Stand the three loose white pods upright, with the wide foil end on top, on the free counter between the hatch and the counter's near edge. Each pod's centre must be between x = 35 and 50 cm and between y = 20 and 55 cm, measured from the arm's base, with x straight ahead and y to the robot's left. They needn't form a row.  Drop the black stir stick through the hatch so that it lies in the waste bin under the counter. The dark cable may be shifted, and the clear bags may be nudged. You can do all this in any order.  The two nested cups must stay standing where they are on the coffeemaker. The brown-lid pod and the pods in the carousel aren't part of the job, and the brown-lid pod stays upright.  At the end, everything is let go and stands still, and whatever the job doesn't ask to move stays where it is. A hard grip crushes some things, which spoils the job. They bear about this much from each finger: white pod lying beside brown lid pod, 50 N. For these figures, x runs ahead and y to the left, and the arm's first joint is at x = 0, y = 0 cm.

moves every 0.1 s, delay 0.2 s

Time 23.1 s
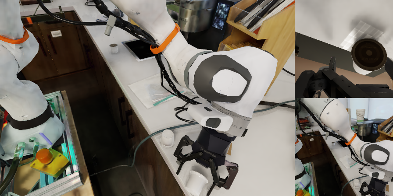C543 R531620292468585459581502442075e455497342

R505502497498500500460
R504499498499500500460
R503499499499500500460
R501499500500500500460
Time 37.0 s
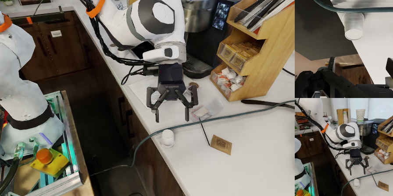C543 R521600327505577437600501509082e422479352

R497501500
R498501501
R498501501
hold
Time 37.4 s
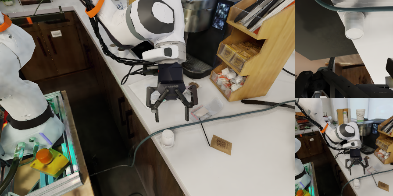C543 R520600327505577437600501509082e422479352

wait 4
R499508500
R497515499
R496529498
R497541497
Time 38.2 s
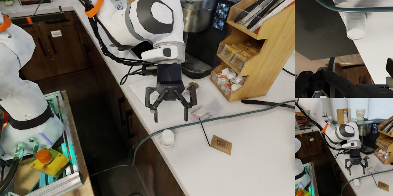C543 R519600327504577437600501509082e422479352

R501547496
R504548495
R506542496
R508534496
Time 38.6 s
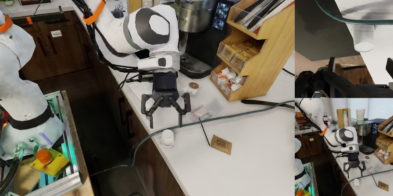C543 R516609327504577437600502509082e425480352

R509527497
R510521497
R511515498500500497500
R511511498500500497500
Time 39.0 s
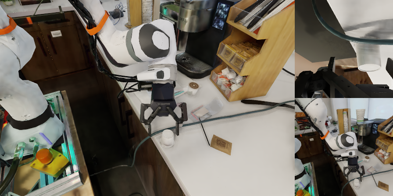C543 R515617326503578437600503508082e431482352

R512509498500500497460
R512508498500500497460
R511508498500500497460
R511508497500500497460
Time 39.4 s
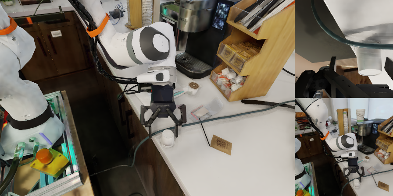C543 R515618326503578437600503508074e432483352

R509508498501500498460
R507506498501500499460
R505503500500500500460
R502502501500500500463
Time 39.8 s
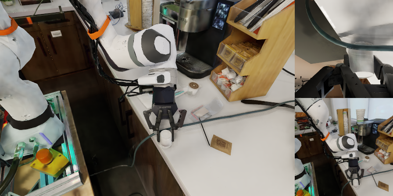C543 R517620326505578437600500508038e434483352

R499502502500500500463
R498502502500500501463
R498502502
R498502502
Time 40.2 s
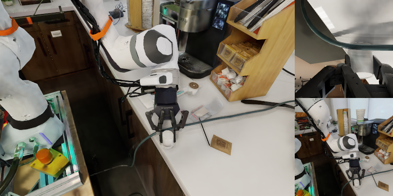C543 R519620325506578437600500509037e434483352

R498496502
R497491502
R497479503501500501490
R496468504
R494453510505498501490
R491440514507497501490
R486436530513494502490
R479438545519492503490
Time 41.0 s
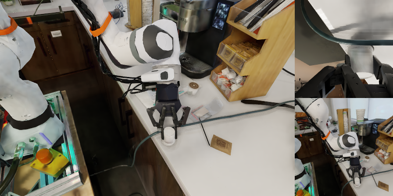C543 R520616327506579440600499509037e431482352

R472450564525489505490
R468461577529487505490
R468474584531486506490
R469482586532485506490
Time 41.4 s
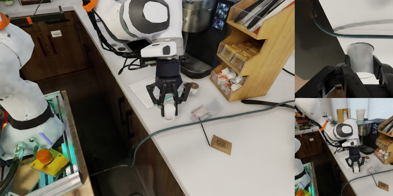C543 R519601342507590457599500515037e417478352

R470488586533485507490
R471491586533486508490
R470492586532486509490
R468492587532486510490
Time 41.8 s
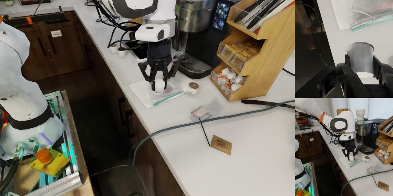C543 R512597368502599488596501528037e407477351

R465492587532485511490
R462492586532485513490
R460493585532485515490
R460493585533485516490
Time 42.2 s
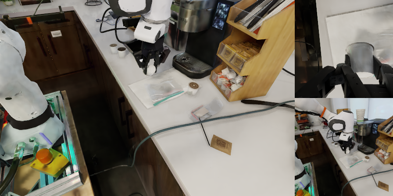C543 R503597394492598519592500539037e408477351

R460495586533484517490
R460496586533484518490
R462502583532485519490
R465507581531485519490
